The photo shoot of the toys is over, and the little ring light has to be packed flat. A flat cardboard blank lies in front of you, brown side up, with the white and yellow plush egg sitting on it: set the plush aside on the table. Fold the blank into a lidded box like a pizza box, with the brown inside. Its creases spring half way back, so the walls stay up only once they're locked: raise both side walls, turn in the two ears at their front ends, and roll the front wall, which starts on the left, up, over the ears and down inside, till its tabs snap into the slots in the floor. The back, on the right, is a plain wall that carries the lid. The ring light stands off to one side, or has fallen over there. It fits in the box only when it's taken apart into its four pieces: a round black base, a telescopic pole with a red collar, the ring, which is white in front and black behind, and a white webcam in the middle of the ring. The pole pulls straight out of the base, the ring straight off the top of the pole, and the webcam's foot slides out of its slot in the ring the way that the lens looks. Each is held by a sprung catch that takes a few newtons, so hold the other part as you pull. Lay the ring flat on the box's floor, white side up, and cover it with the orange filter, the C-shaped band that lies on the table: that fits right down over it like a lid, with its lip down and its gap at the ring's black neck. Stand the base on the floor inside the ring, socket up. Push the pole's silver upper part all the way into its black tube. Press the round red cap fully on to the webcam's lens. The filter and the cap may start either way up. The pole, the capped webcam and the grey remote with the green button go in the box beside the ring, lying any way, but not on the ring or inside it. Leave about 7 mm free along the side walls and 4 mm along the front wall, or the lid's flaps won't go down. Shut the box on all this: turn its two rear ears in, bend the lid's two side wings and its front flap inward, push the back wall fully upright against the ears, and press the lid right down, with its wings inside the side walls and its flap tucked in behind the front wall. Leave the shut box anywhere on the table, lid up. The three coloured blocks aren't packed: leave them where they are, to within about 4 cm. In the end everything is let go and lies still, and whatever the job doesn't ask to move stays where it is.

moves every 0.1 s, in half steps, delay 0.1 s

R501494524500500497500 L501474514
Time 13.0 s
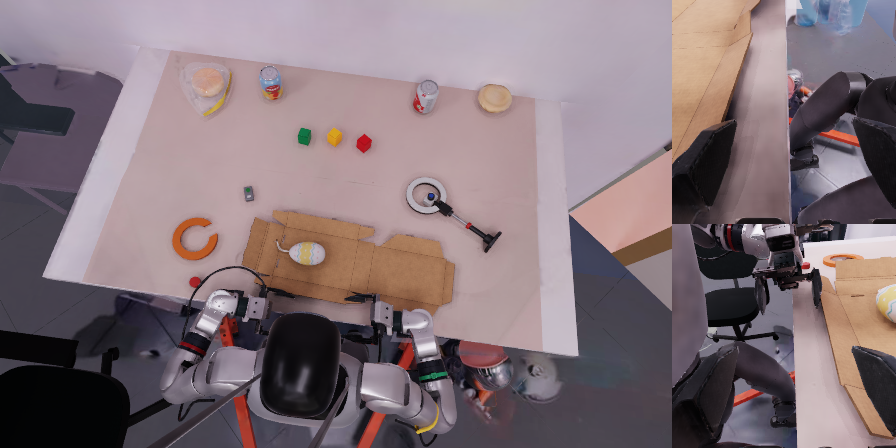C569 R510744285402519509511506599084e562730235 L477757287591539490487505401083e422729248

R501488549499502496500 L503448530
R502486563498502494500 L505426541
R503492540 L504446529
R492502546498506487500 L497454537497490502500
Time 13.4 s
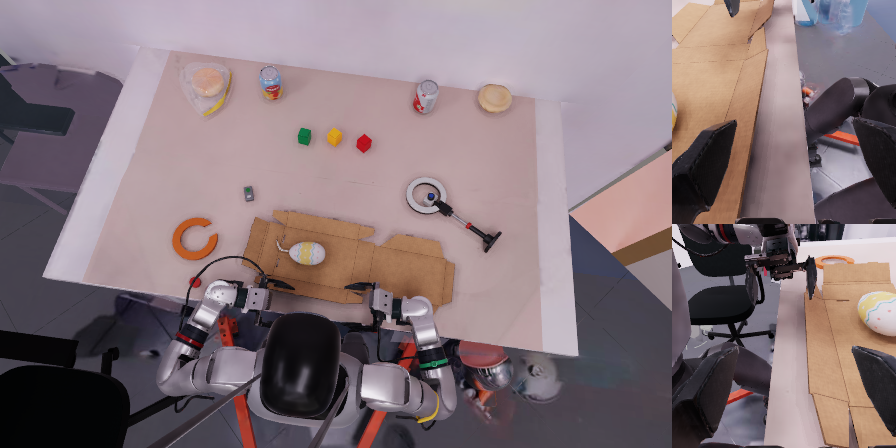C569 R510741291403521509510504599084e563731242 L477751291591540490486506401083e420727252

R481506559499508476500e513486558 L490456554496480508500
R484506552502506476500e512486553 L490460550496482508500
R482512550500506473500 L486472555494476509500
R478512561500508470500 L479480565493470515500
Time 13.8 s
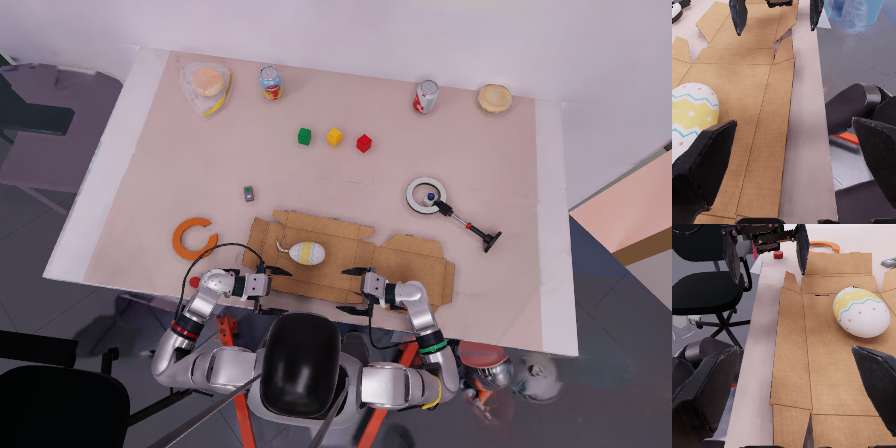C569 R508741301406531513514502599084e564729251 L477744298590544496494503400083e418724257

R482508553503508473500 L480484557495474514500
R482512553500510473500 L478484558493472515500
R479512563502510469500 L477482567493470515500
R482506556503508473500 L480484557495474514500
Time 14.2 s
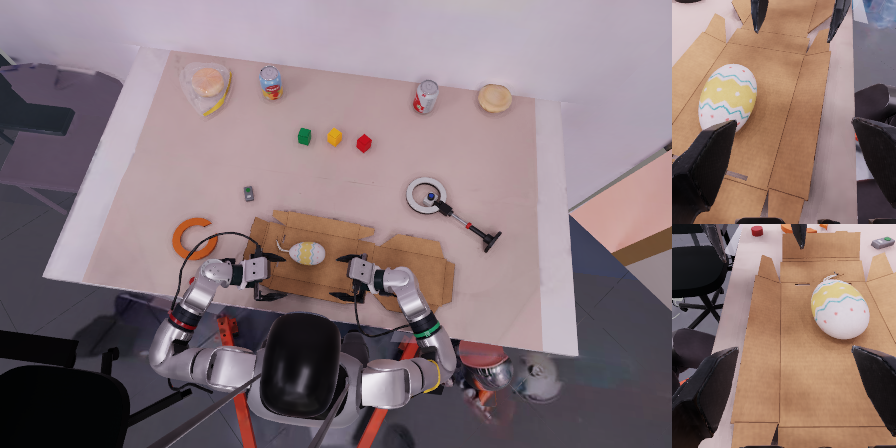C569 R503743311413546517518499598084e563727262 L474741309585552509510499401083e417721263

R489514556501510474500 L479488553494474512500
R490512554501510474500 L478492551492474513500
R488506558504508475500 L479488555493474515500
R497506540501508482500 L483492537494480509500
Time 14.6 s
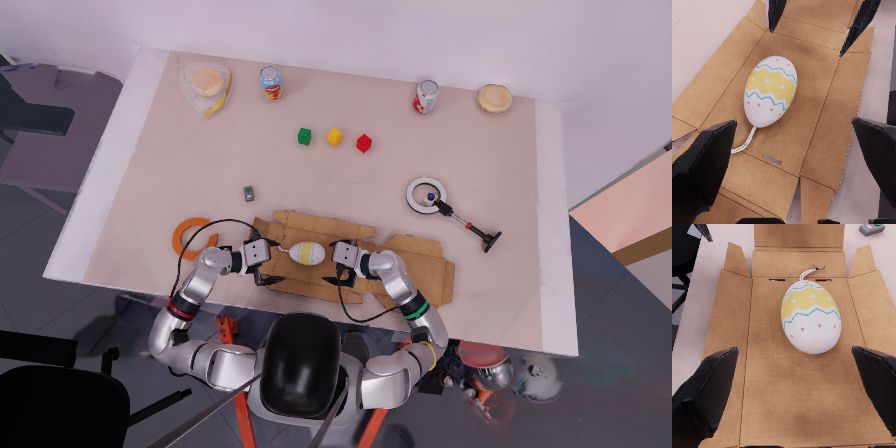C569 R499744320421558520521494598084e559725273 L471739318579559519525498403083e417718269

R502504523500506490500 L483494530496482508500
R504498512 L484492532498484507500
R503492510 L485488533499486508500
R501490512 L487490530499486506500
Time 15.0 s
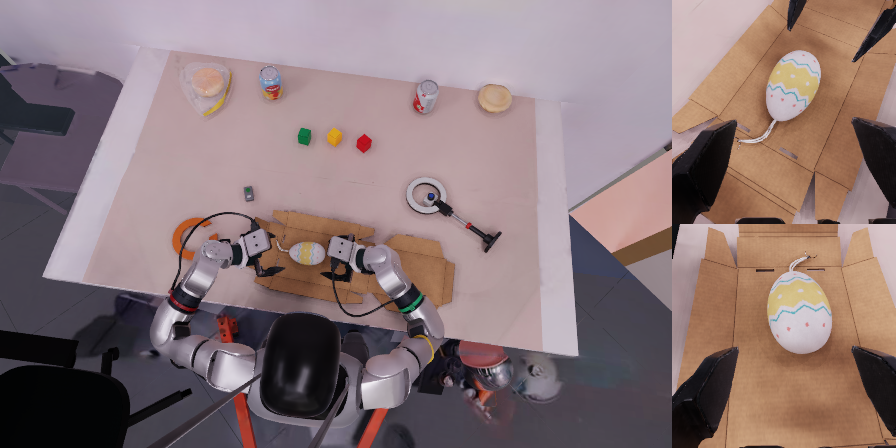C569 R498746323425563521523495597084e557724277 L469738322574563523533497405083e418716272

R501490512507502500500 L486492525499488506500
R502490509 L488492524501490504500
R501492504 L489490523501490504500
R500494503 L488490524501488504500
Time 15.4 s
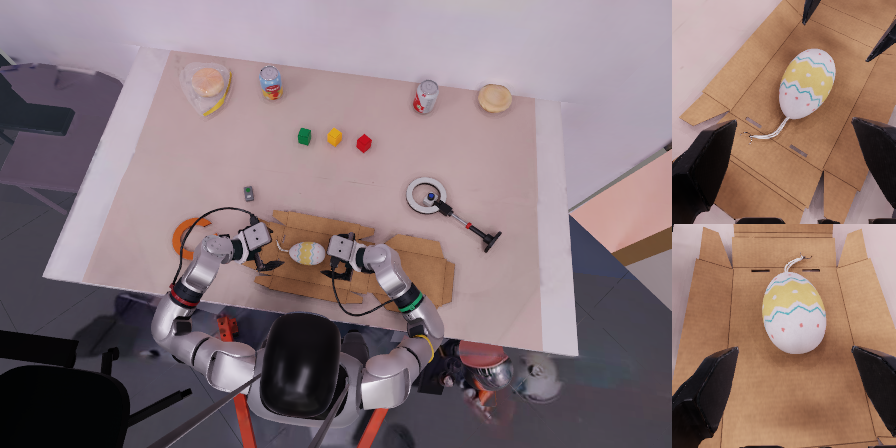C569 R499745324426563522523493597084e557723277 L468738326570566526538496408083e418715275

R500496503 L488488521501490504500
L492490516501494502500
L494492512
L496490511
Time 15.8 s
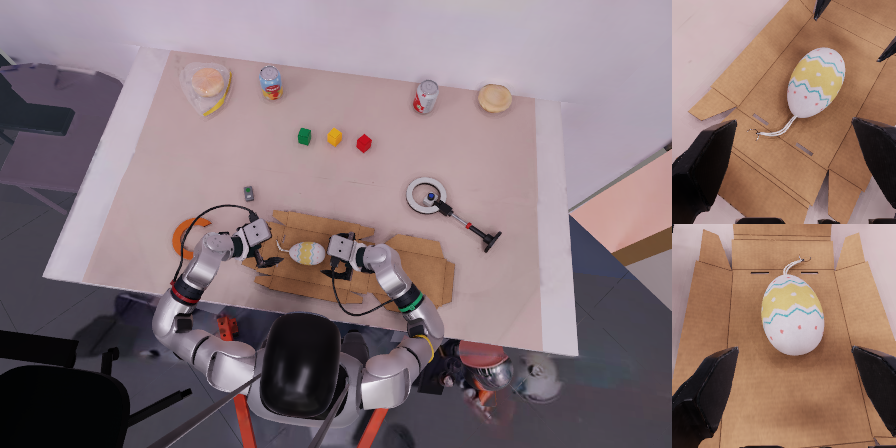C569 R499745324426563523523492597084e557723277 L467738328568568528542495409083e419714277

L497488510
L497488510
L496490508
L495492506
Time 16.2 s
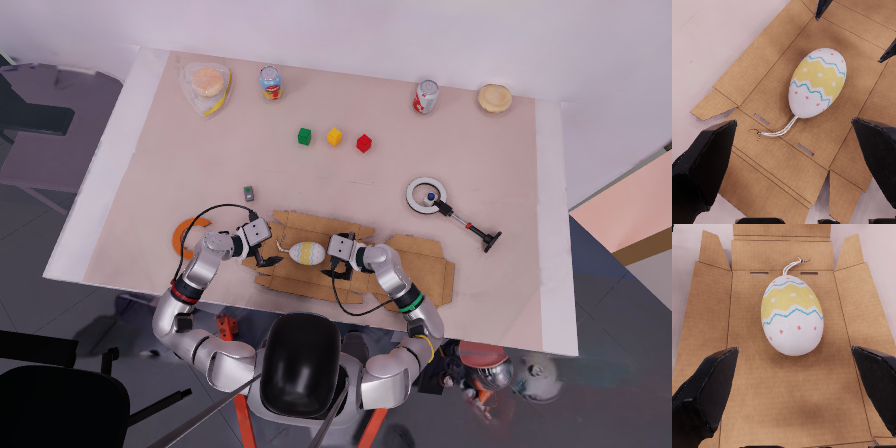C569 R499745324426563523523492597084e557723277 L467738328568568528542496409083e419714277

L496494505
L497498502
hold
hold
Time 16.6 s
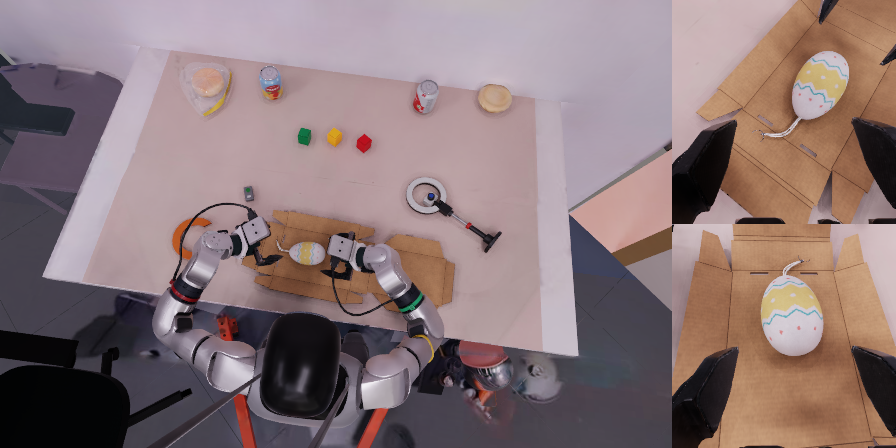C569 R499745324426563523523492597084e557723277 L467737329568567529543496410083e419714277

R479514505498496501500
R460524513498492501500
R466526511499494498500
R473530507
R475528506498498497500
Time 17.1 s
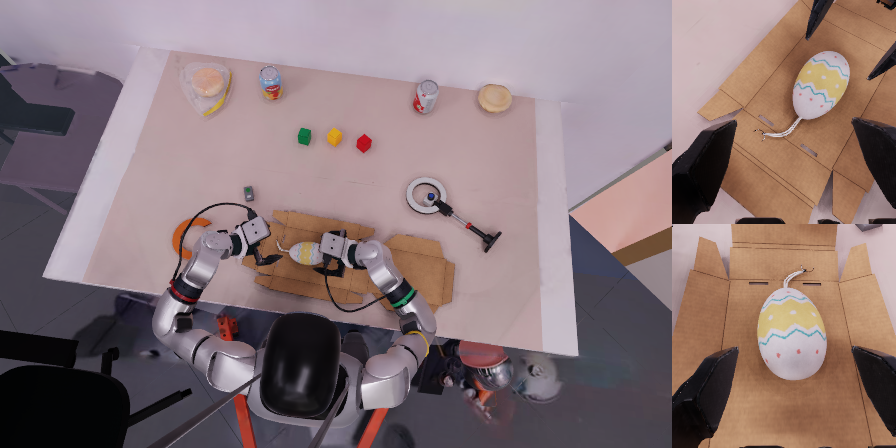C569 R493747326424562521521492598084e553724280 L467737329568567530543497410083e419714277

R469526505
R484520505
R487520502
R487516502
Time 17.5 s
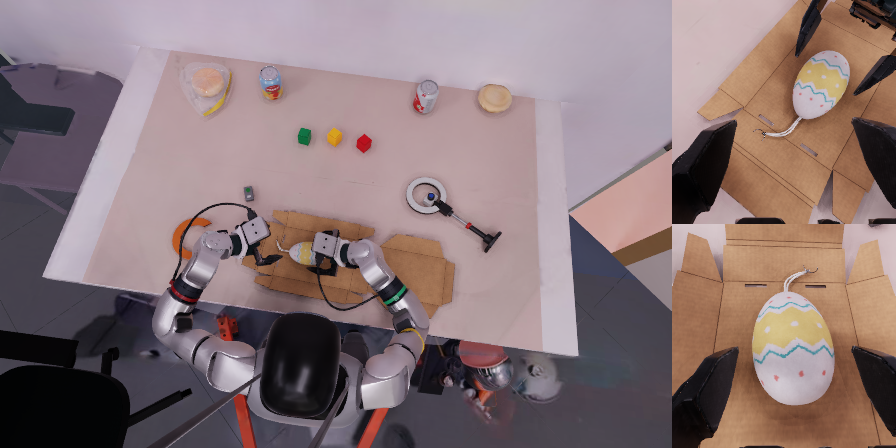C569 R489751327425562520520493598084e549726281 L467737329568567530543497410083e419714277

R484516502
R486514501
R487514500
R487514500
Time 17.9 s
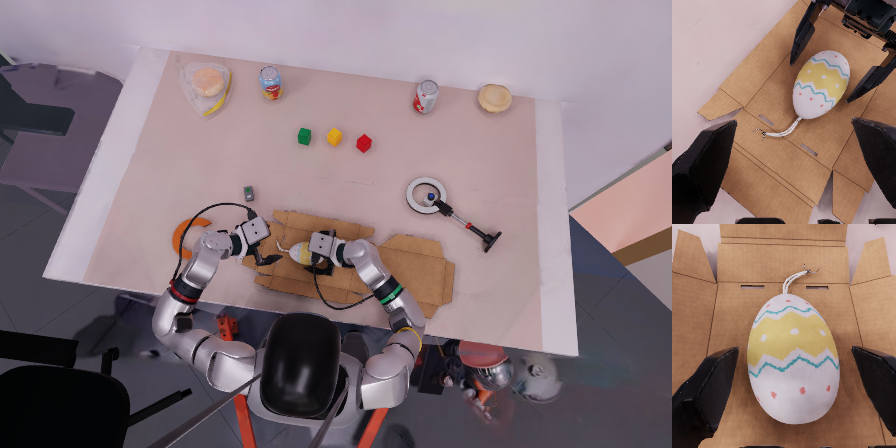C569 R487753328425562520520493598084e547726282 L467737329568567530543497410083e419714277

R487512500
R490508497
R496504498
R498502497
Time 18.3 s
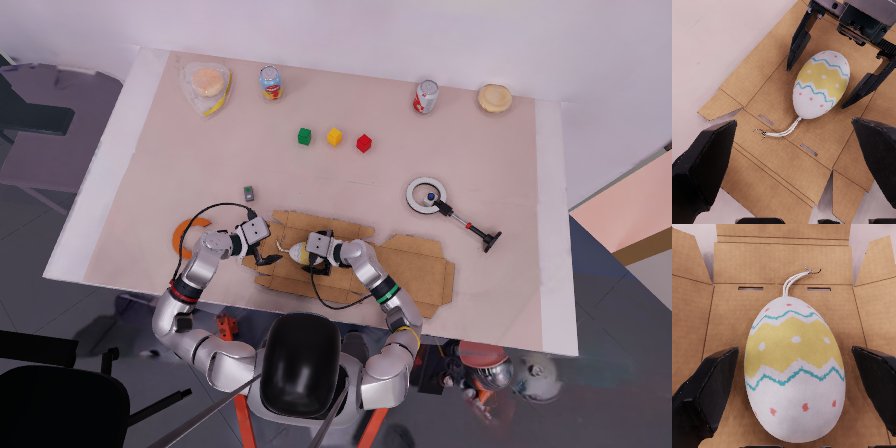C569 R485754329425563520520493598084e545727282 L467737329568567530543497410083e419714277

R498504497
R496502495
R498502497
hold
hold
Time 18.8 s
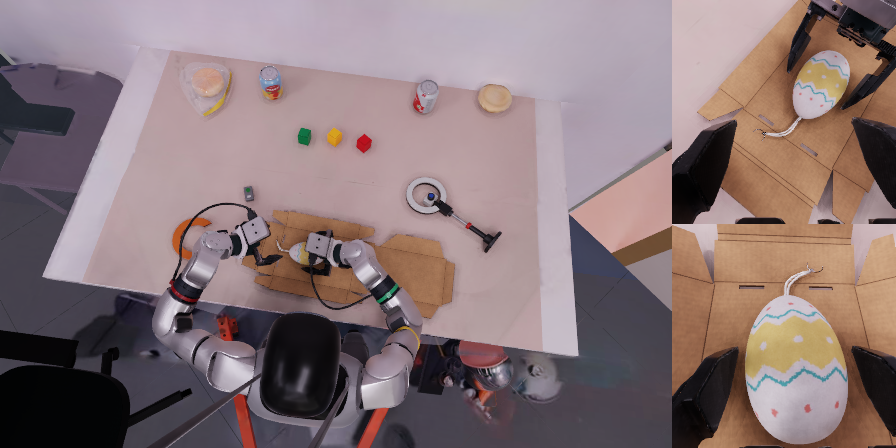C569 R485755328425563520520493598084e545727282 L467737329568567530543497410083e419714277

hold
R499500498500498500494
R499500498500498500494
R500500500500500500488
R501500502500500500488
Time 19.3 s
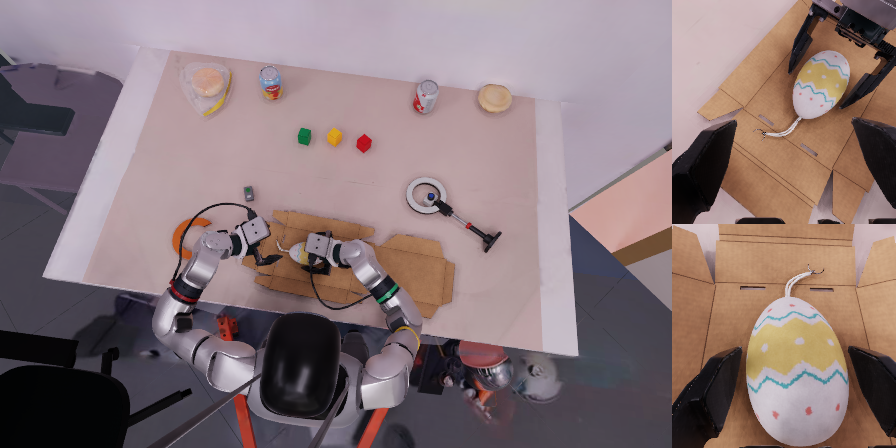C569 R485754328425563520519492598077e545727282 L467737329568567530543497410083e419714277

R500500500500500500488
R500500500500500500488
R500500500500500500488
R500500500500500500488
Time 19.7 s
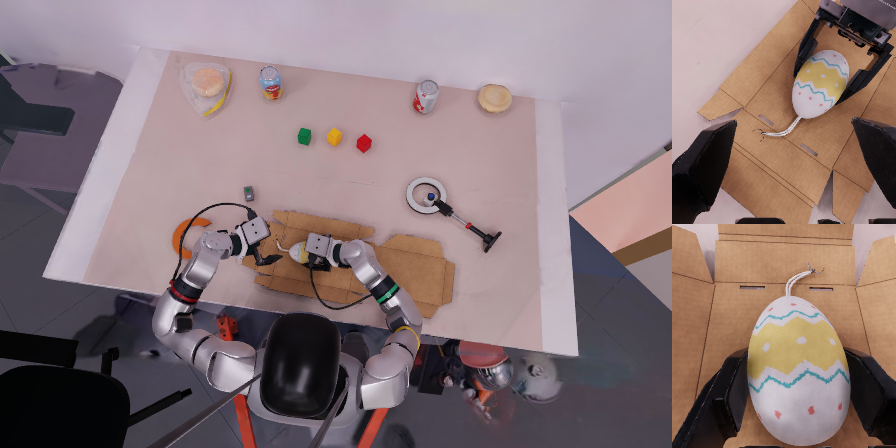C569 R485755328425563520519493598059e545727282 L467737329568567530543497410083e419714277

R500500500500500500488
R500500500500500500488
R500500500500500500494
R500500500500500500494
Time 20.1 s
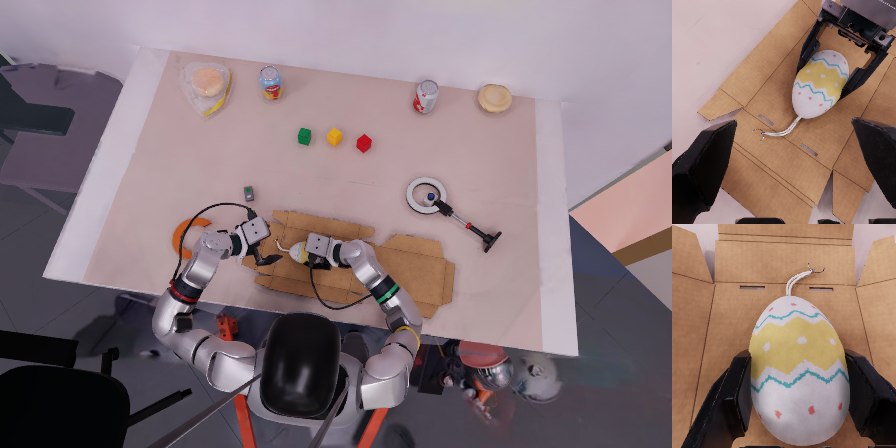C569 R485755328425563520519493598053e545727282 L467737329568567530543497410083e419714277

R500500500500500500494
R500500500500500500504
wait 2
R504458499500502500500
R510416497
R536420488501514502500
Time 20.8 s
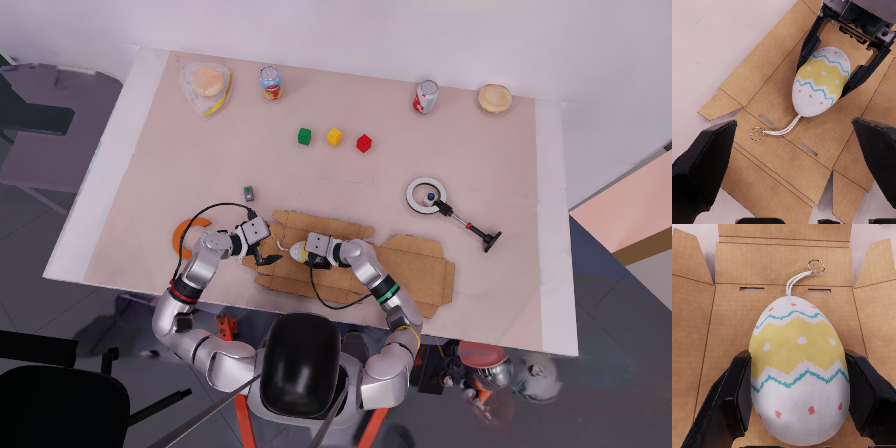C569 R485751329426564520520492598053e546726282 L467737329568567530543497410083e419714277

R562454479498524501500
R568478477500526503500
R569484479500526503500
R575488480501526502500
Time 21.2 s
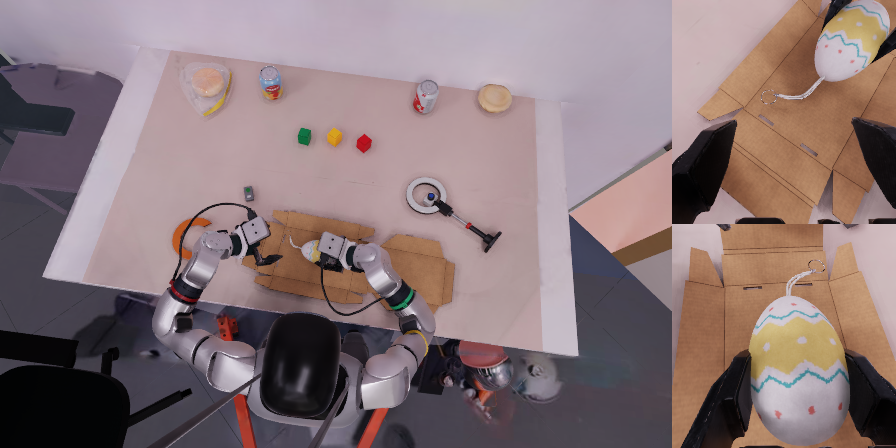C569 R495743325428564529531492595053e553724279 L467737329568567530543497410083e419714277

R581492478501530502500
R555494484501520502500
R557490486503520500500
R568494484502524499500
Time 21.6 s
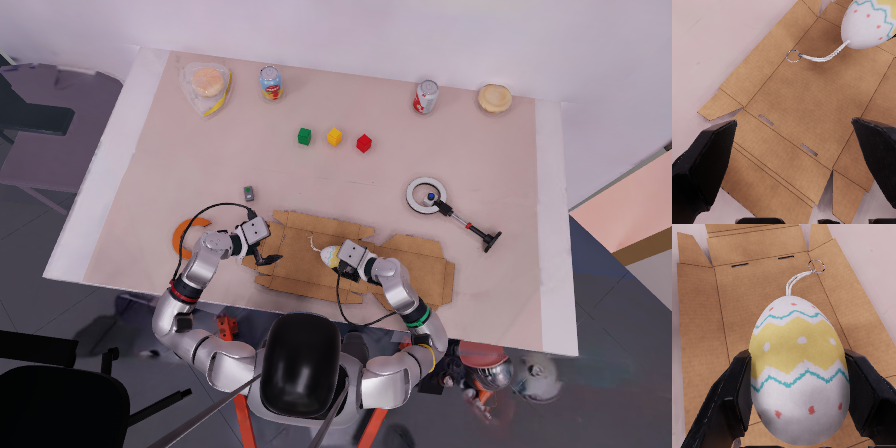C569 R507743322433563539545493589053e560726270 L467737329568567530543497410083e419714277

R582500477500530500500
R559494486501522502500
R559494486503522500500
R570496483502524499500
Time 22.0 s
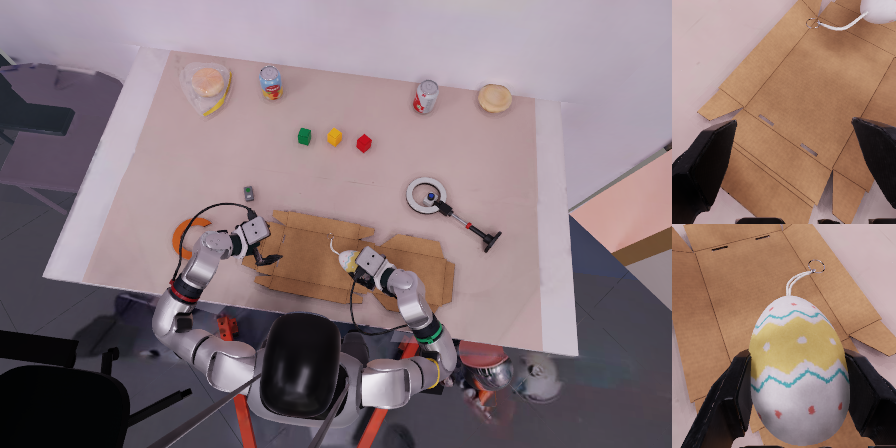C569 R518743319439563548557493582053e564727261 L467737329568567530543497410083e419714277

R585500477499530498500
R561496485502520499500
R561494485503520500500
R569496482502524499500
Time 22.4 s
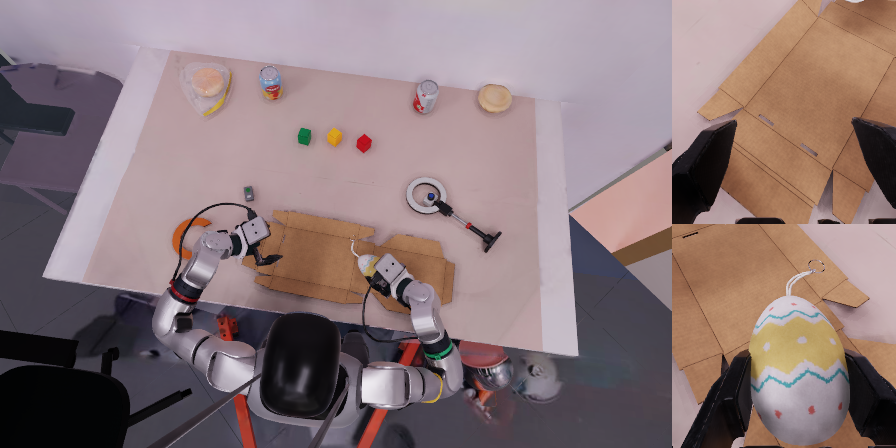C569 R530743316447563557569493572053e566727252 L467737329568567530543497410083e419714277

R584500475499528498500
R561496485502520499500
R563496484502520499500
R573500481500524497500
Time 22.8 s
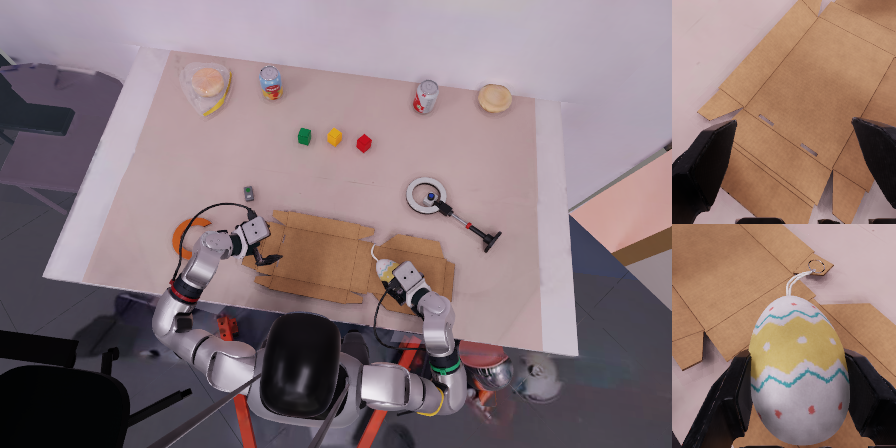C569 R540743313454563563577493563053e567726244 L467737329568567530543497410083e419714277

R587504473499530498500
R567500483500522497500
R567500483499524498500
R575502480499526498500
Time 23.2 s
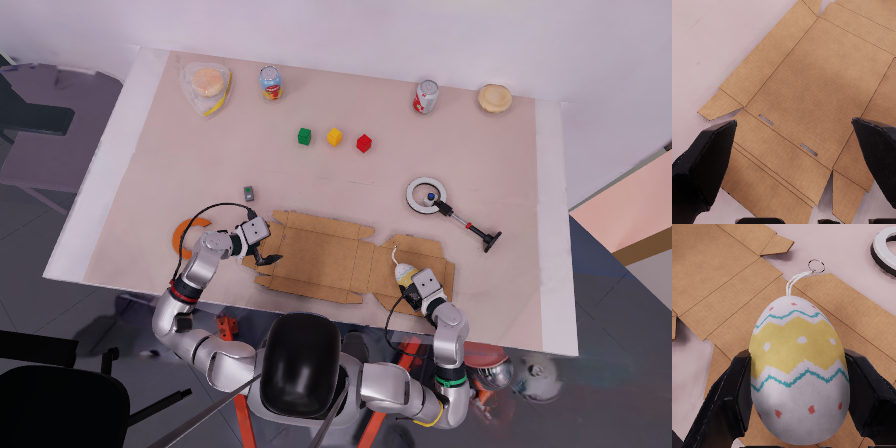C569 R552742309464562570586492551053e566726236 L467737329568567530543497410083e419714277

R589506472497530500500
R569502479499522498500
R569502479498524497500
R575504474498526497500
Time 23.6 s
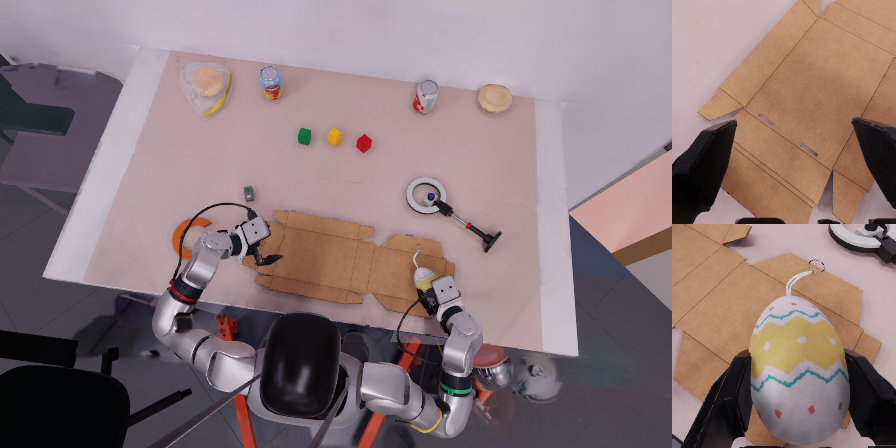C569 R564742307474562574592493538053e565725232 L467737329568567530543497410083e419714277

R589506469496530498500
R567504476497522500500
R568502474497524500500
R576504471496526498500
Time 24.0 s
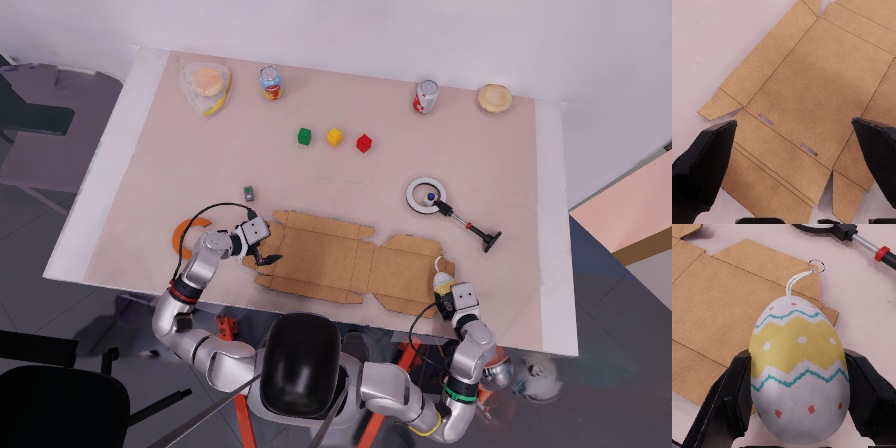C569 R574743304484562577596493526053e564725230 L467737329568567530543497410083e419714277

R589506466496532498500
R567506473496522498500
R569502472498522497500
R576504469496526498500
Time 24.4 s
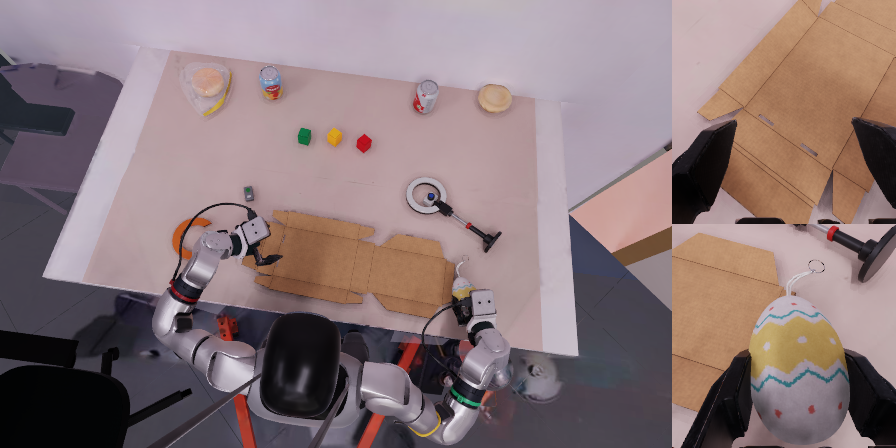C569 R587743300495562579599494511053e564724229 L467737329568567530543497410083e419714277

R589502466495530496500
R569502472495522496500
R570498473496522495500
R576500471498526497500
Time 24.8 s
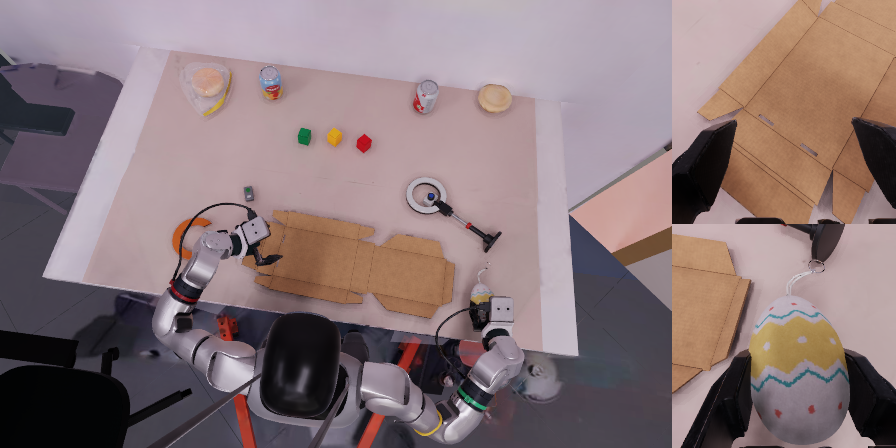C569 R598744296506562578600494497053e565723230 L467737329568567530543497410083e419714277

R589498466498530497500
R569500472496522498500
R567500470495522496500
R575498470495526496500
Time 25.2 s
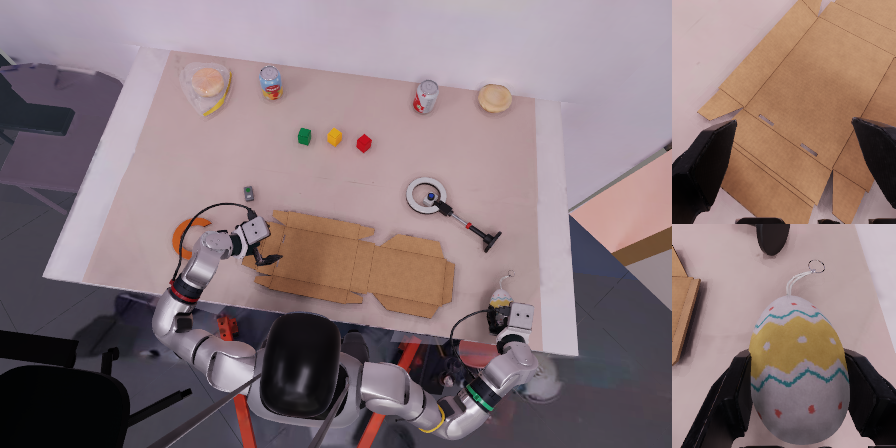C569 R609744293516562577599495484053e567722231 L467737329568567530543497410083e419714277

R587498466495530496500
R565500470496522498500
R553514474495518496500
R544524475495514496500
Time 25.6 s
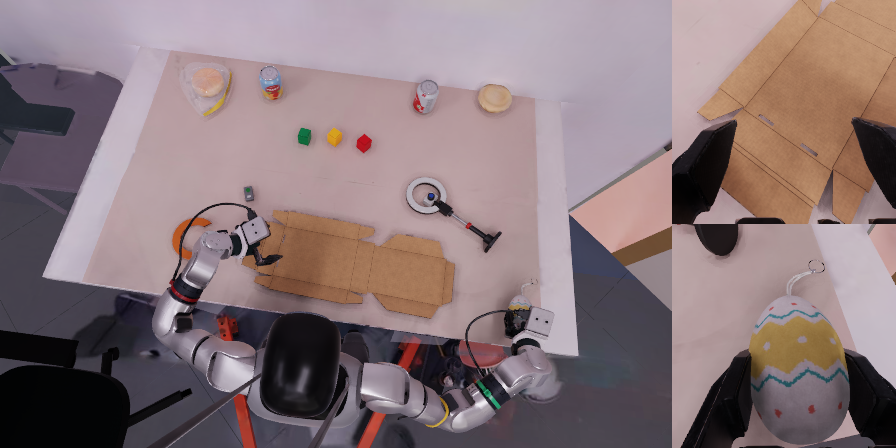C569 R621745290527562573595495469053e569720235 L467737329568567530543497410083e419714277

R542524479495512496500
R527526483494508495500
R515524487494504495500
R507522490494500495500
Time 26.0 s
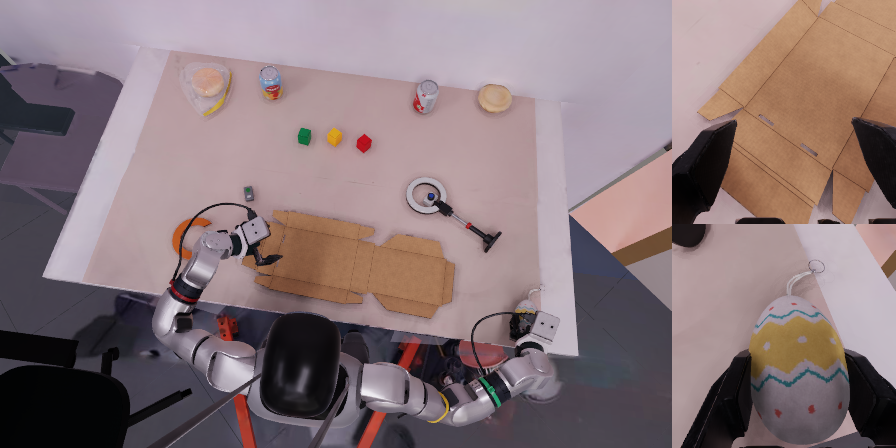C569 R626749288531562572593495463053e570720238 L467737329568567530543497410083e419714277

R506520488495500496500
R506518491
R506516491
R506516491
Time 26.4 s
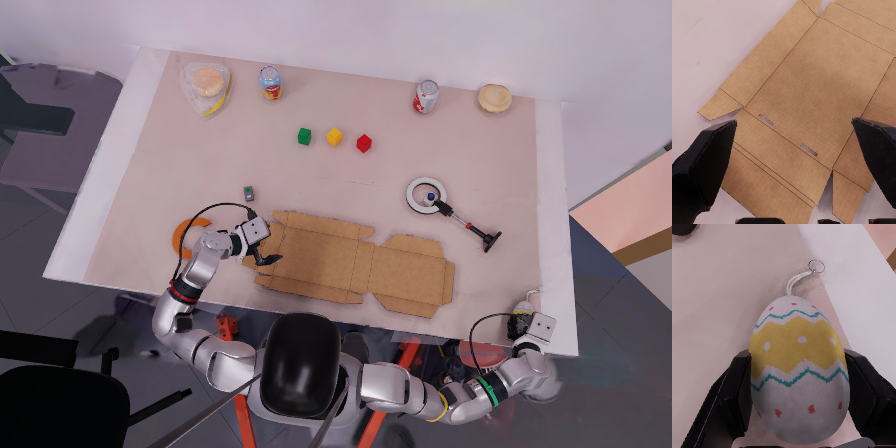C569 R626753288532562571593494463053e569721238 L467737329568567530543497410083e419714277

R504516489494500499500
R504510489
R504506489493500498500
R503504488493500498500
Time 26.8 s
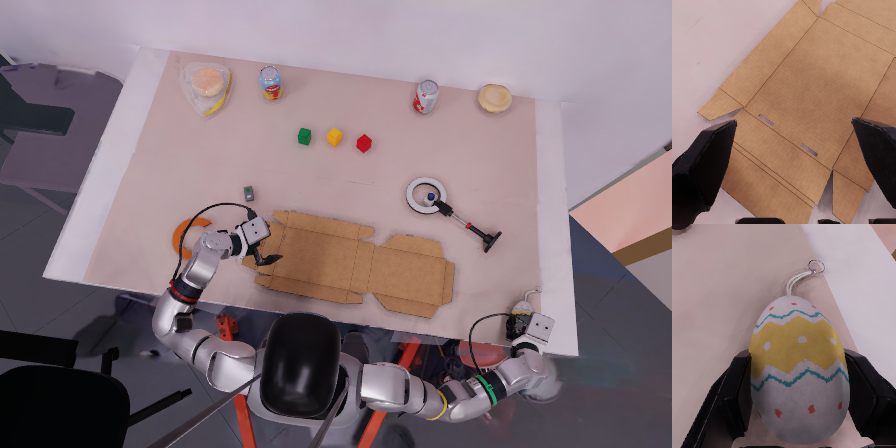C569 R626755288532562572593494463053e569722239 L467737329568567530543497410083e419714277

R503502488493500498500
R503502488493500498500
R503502488494500499500
R504502492
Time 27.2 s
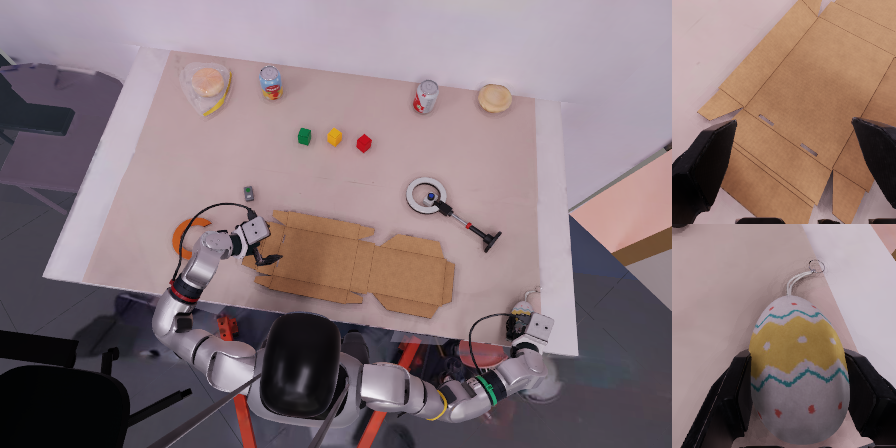C569 R626755288532562572593493464053e569722239 L467737329568567530543497410083e419714277

R502500493
R504500495
hold
hold
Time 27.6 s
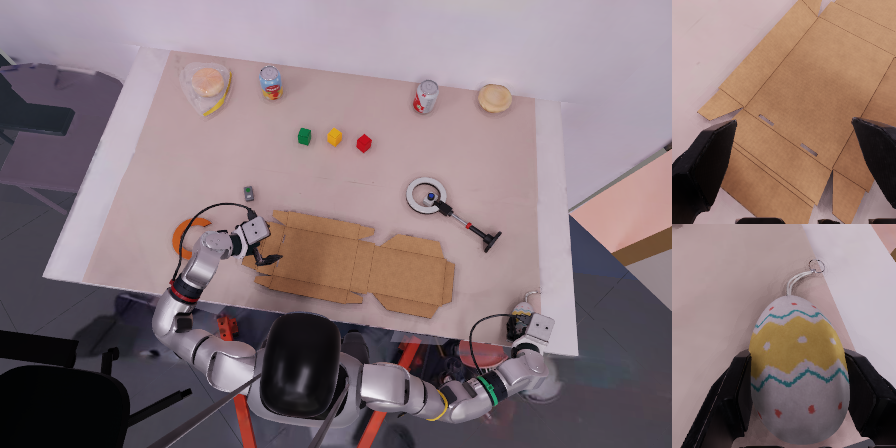C569 R627755288532563571593493464053e569721239 L467737329568567530543497410083e419714277

hold
hold
hold
R500500500500500500531 L528512497501516504500
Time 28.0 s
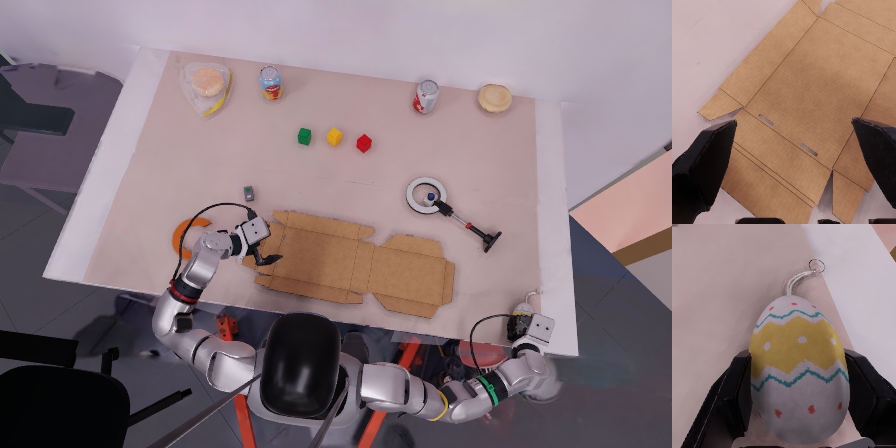C569 R627755287532563571593493464053e569721239 L467737329568567530543497410083e419714278

R500500500499500498531 L552524494500532507500
R500498500499500498520 L568534494500542510500
R500496503 L568546492496544511500
R492474489 L566548491496542511500
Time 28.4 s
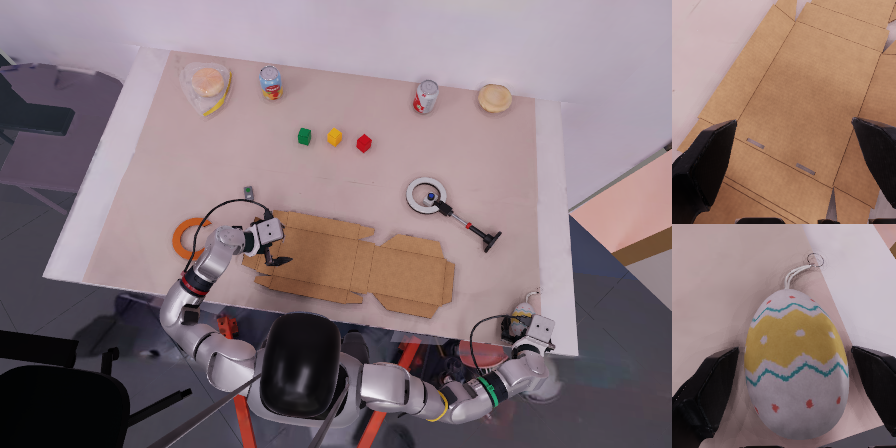C569 R627756286533564570593492463083e569721238 L476739329570569517525499403083e423714283

R484450472 L562546489496540511500
R484446475 L544532492497530510500
R467446492508494501500 L541534495500530510500
R452448503507486500500 L546540496499532508500
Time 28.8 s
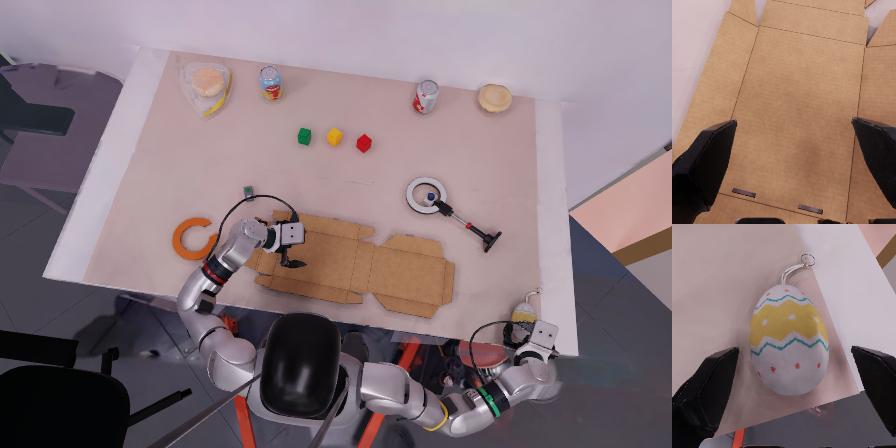C569 R625749282533565568593491464083e568720232 L486745327569572500503497400083e430716289

R436460518505478496500 L538546497500524507500
R427474536505474496500 L516552498501512504500
R422488543503474498500 L504550499502506503500
R447492529502482499500 L506532501
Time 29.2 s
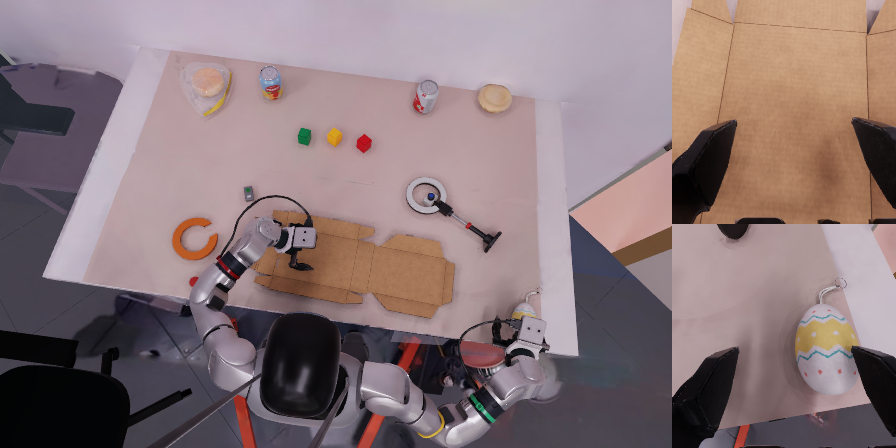C569 R614744286525563574597490476083e566721228 L491753327567574492491496400083e436718292

R449494528500480497500 L506514501
R441496531500478497500 L506504501
R426498537500474497500 L506502498
R447498526500482500500 L506500498
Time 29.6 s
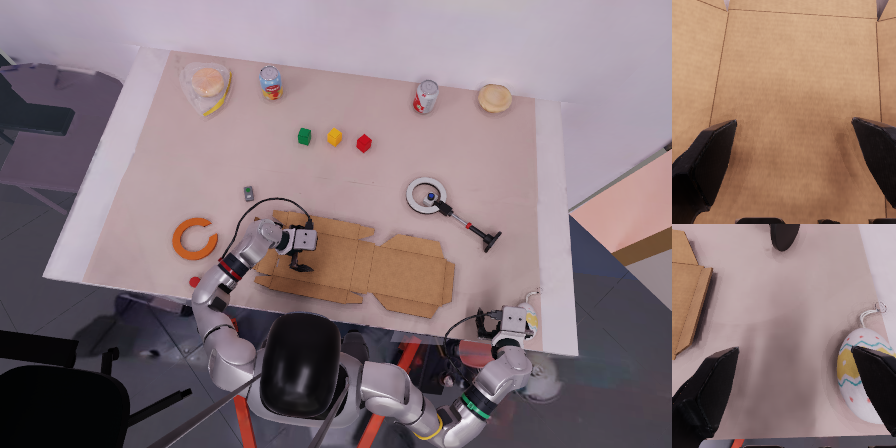C569 R604743291516563576599488490083e565722227 L491756327566575492491497400083e436719292

R449498525500482500500 L506500498
R443498530499480498500 L504500499
R427496539499474496500 L504498499
R449498525500482497500 L503498500
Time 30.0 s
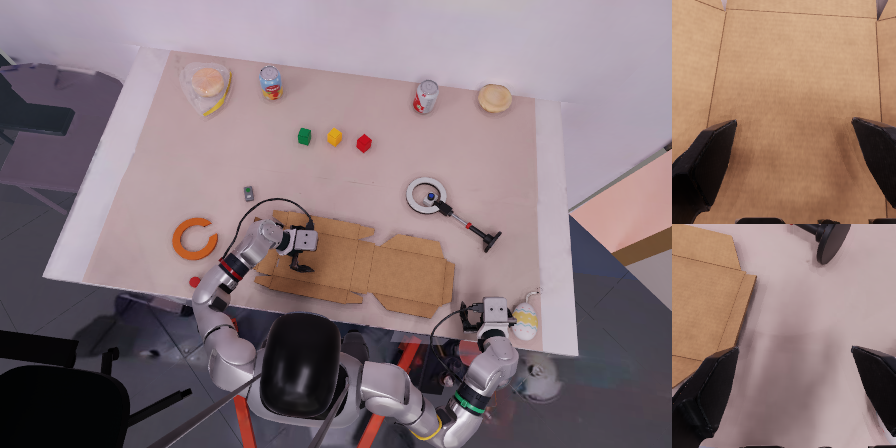C569 R593743296506564577599487503083e565722227 L491757327566575491490497401083e437719292

R447496526500480497500
R441496531500478497500
R427496539500472497500
R452496526502482499500
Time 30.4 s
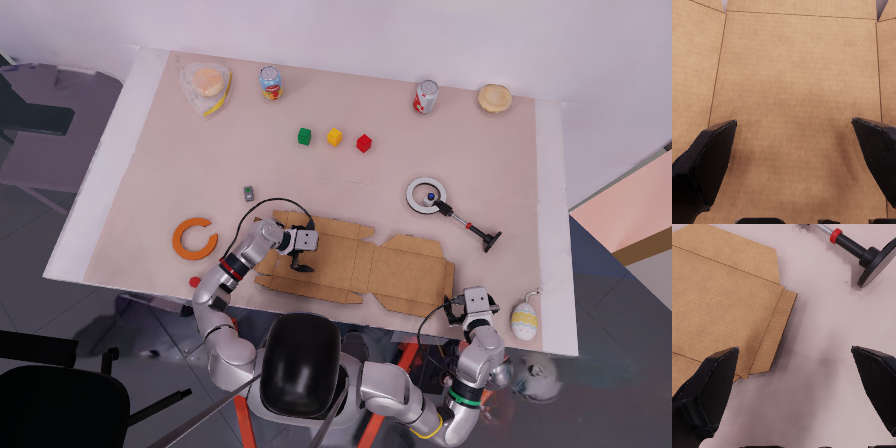C569 R585742301499564577598485514083e565723228 L491756327566575491490497401083e437719292

R449498522499482498500
R439498525499478498500
R430498529500472497500
R426500527500470497500
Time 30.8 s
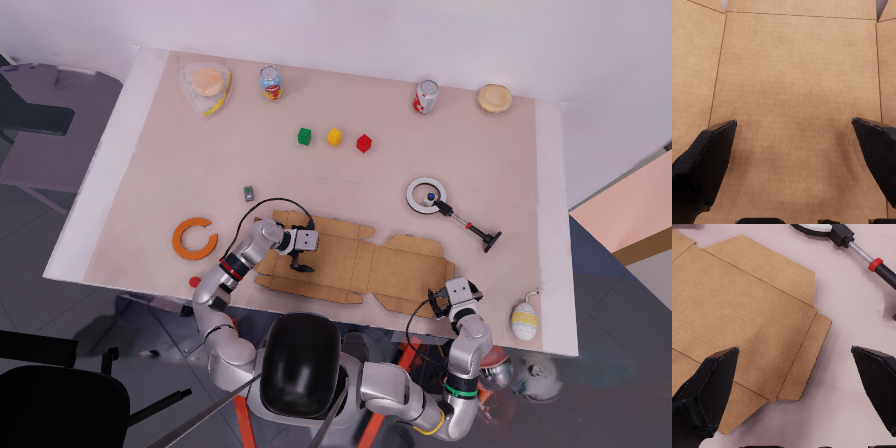C569 R574742306489564576595483528083e566723231 L491756327566575491490497401083e437719292

R422500525499468496500
R429498522499472496500
R429502518498472497500
R423502517499468498500
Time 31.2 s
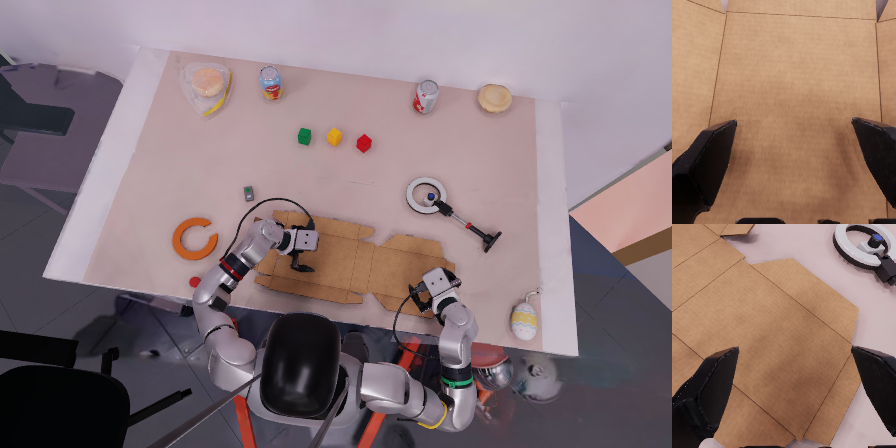C569 R560742311475565572586481547083e568722236 L491756327566575491490497401083e437719292

R435500513499472498500
R432502508499470498492
R426502507499466496492
R439502505500472497500
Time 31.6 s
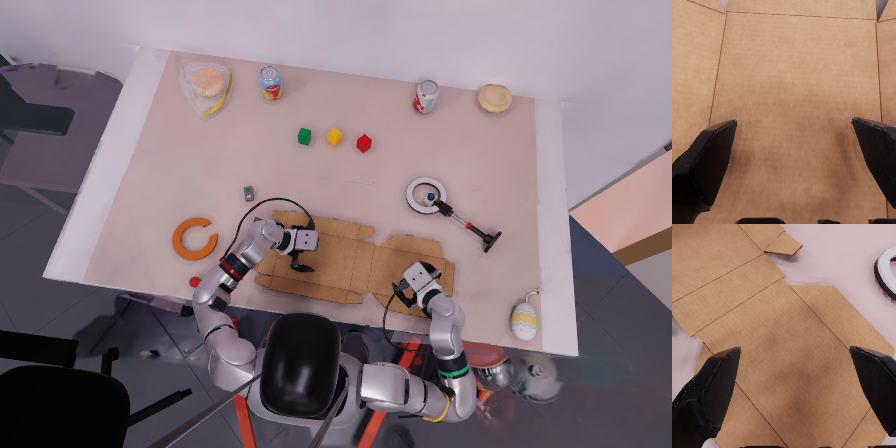C569 R548742313464567565575479563078e569721241 L491756327566575491490497401083e437719292

R436502500500470497493
R429502498499466498493
R443498500500472497500
R441502491499470498492
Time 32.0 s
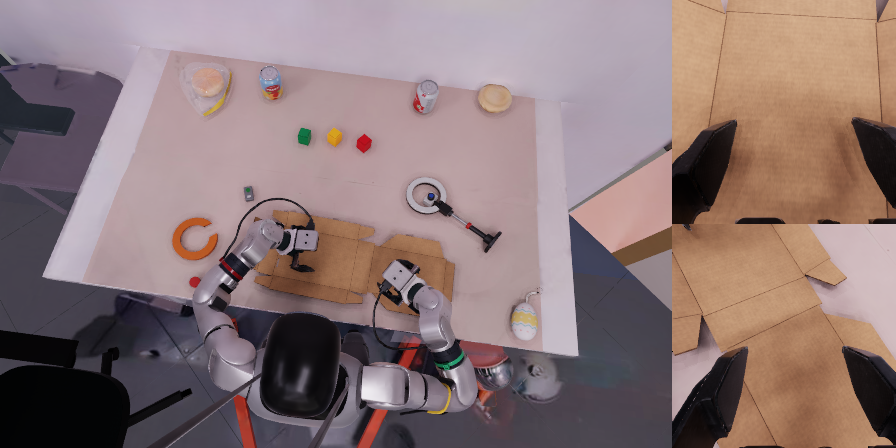C569 R538742313455568558563478574070e570721246 L491756327566575491490497401083e437719292

R431504484499466498492
R446500490500472497500
R444504484500470497492
R436504478499466496493
